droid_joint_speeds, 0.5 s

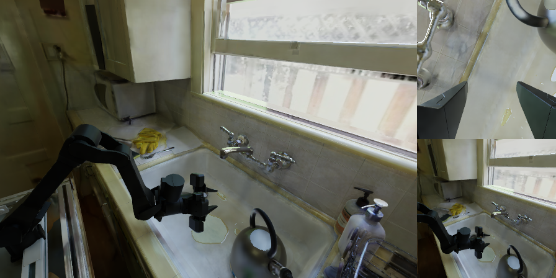R joints -25 133 54 65 -11 59, 500 -193 210, 94 -23 -24, -32 -41 -86, 51. Camera 143 -533 704, 60 65 -46, 75 -66 5

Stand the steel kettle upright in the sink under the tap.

[-0.32, 0.21, 0.38, 0.09, 0.05, 1.02, 0.41]
